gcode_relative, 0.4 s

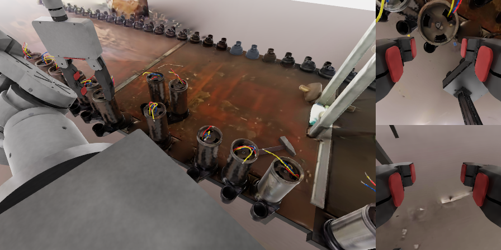R 486 -427 -223, 75 -3 -66, -3 -100 2, 106. L 257 752 222, -1 0 -100, 59 -80 0, 106. Base. Head 46 48. Camera 120 44 698, 46 48 -74, 72 -69 0

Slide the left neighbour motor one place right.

T2 G91 G1 X4.6 Y2.7 Z-18.9 A0.0 B-0.2 C0.0 S105.9
